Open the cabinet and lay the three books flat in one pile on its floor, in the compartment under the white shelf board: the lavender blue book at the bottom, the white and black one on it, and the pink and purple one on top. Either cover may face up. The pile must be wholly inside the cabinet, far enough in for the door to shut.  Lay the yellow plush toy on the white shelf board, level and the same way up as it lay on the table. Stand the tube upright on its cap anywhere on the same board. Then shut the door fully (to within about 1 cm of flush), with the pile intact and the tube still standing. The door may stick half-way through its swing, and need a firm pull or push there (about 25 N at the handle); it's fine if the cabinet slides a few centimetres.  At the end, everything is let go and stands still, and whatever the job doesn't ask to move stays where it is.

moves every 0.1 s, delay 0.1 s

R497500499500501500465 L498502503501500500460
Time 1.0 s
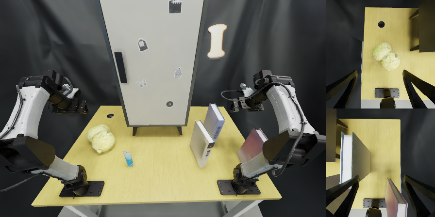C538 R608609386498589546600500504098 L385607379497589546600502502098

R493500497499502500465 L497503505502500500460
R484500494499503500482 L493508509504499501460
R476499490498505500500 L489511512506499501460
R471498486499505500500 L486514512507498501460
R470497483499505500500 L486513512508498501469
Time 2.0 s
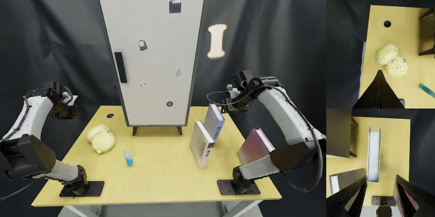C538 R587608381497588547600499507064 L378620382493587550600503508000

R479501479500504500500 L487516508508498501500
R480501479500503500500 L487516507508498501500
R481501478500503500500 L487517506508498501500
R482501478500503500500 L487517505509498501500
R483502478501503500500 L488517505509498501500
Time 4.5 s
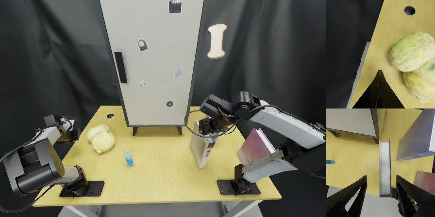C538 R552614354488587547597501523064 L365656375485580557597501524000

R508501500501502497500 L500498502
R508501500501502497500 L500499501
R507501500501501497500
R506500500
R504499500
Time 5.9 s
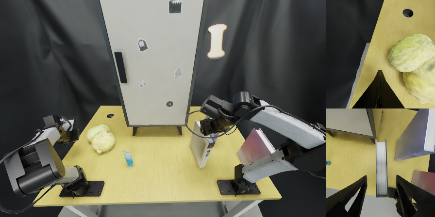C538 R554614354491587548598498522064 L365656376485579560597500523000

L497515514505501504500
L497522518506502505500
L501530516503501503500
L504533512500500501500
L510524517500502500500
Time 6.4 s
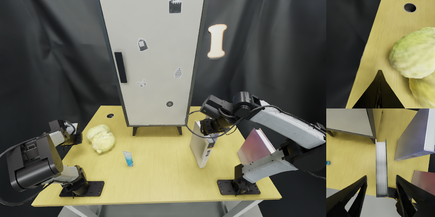C538 R554614354491587548598498522064 L366666378486578561598501521000

L516516522500505500500
L518506531501508501500
L518501536501509501500
L515498540500509501500
L514495544501509501500
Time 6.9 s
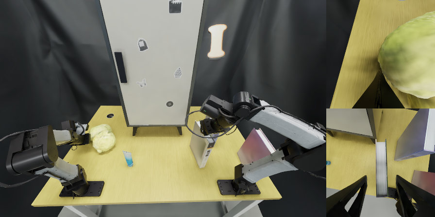C538 R554614354491587548598498522064 L374673385494580560599500510000

L516497540498508501500
L520501534496508500500
L524501532494508500500
L527503528491509500500
L527501527492508501500
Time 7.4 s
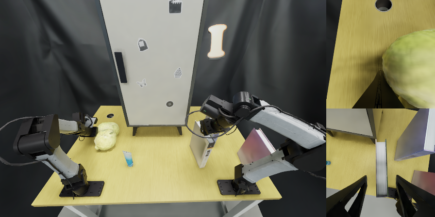C538 R554614354491587548598498522064 L382673400502581558600500496000

L525500525494507501500
L518503509492505500500
L512506496490504499500
L502498488488503499500
L497489486488503498500
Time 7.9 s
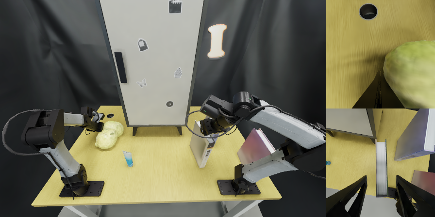C538 R554614354491587548598498522064 L389672407507584553599500487000

L489476493492499499500
L483467499497495500500
L481463502500492501500
L490458502503489503540
L498456501504485504540
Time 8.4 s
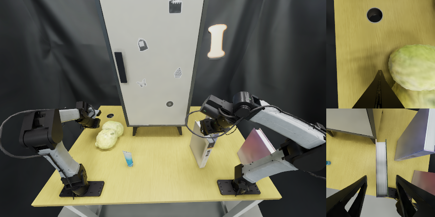C538 R554614354491587548598498522064 L384662407506586550599499490007

L514462493504485504540
L527467489504487504526
L524478488502490503518
L523488482501489503505
L523495477500487503500
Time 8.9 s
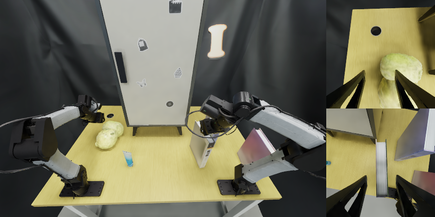C538 R554614354491587548598498522064 L392648406497581559600503500064

L527498471500487504500
L529494471502488503500
L522495471503487503500
L518498470503486503500
L515501469503486504500
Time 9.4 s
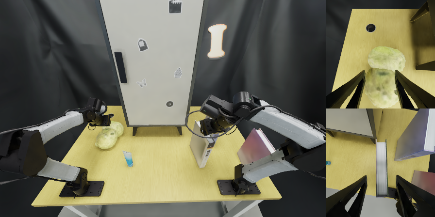C538 R554614354491587548598498522064 L406645396492579561600505507064

L513502468504486504500
L509503468504486503500
L506503468505486503500
R497500501500500501500 L503503468506487503500
R494499502501499503500 L502504468506488503500
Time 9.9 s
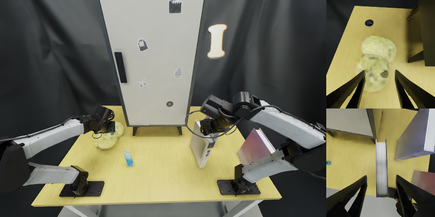C538 R554614354491587548598498522064 L415646384487575564599505515064

R492503504501499503500 L499505469507488503500
R491508506502498504500 L497505470507488503500
R494517507 L494506470507488503500
R497524507 L491506470508488503500
R498525508 L488507471509489503500
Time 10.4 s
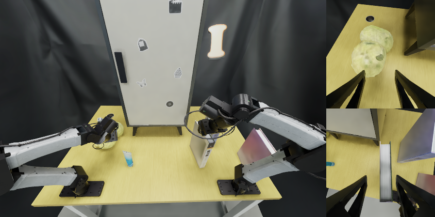C538 R552616355487586550597502523064 L421649372484571569598502521064

R497524508 L486507473509490503500
R497518506 L485503482508490503500
R499516505500499500500 L486502486507492503500
R501515505499500499500 L487501488506495504500
R503517504 L489503487506497505500
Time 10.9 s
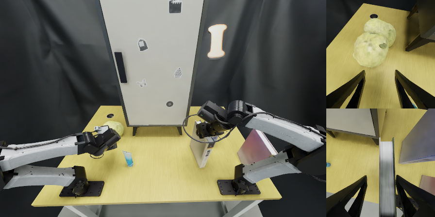C538 R551623357486586550597502523064 L421653363482567572597498526064

R503516503 L489502489505498505500
R503513501 L489500493505497505500
R504511501 L489499495504498506500
R505511500499500498500 L491499495504500506500
R507513500498500497500 L492500494503501507500
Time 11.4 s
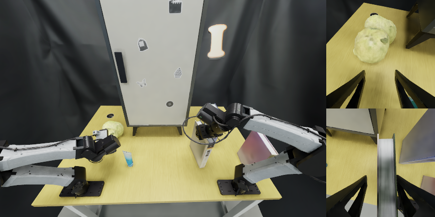C538 R552626358487586550597502523064 L421655360483565574597497525064

R507514500498501496500 L493501494503502507500
R507513500498501497500 L492499496503501507500
R505510500 L491498498503500507500
R504508500 L490496499503499507500
R504506500 L490496500503499507500
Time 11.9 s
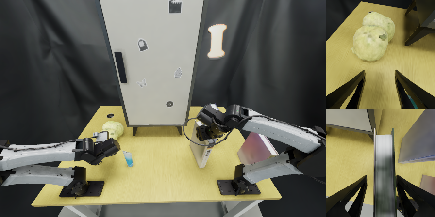C538 R553628358489587549597500523064 L421656358485565574597497522064

R504507500 L491496500503499506500
R504507500 L491496500504499506500
R503505500 L492497500503499505500
R502503500 L494498500502499504500
R501501500 L496499500
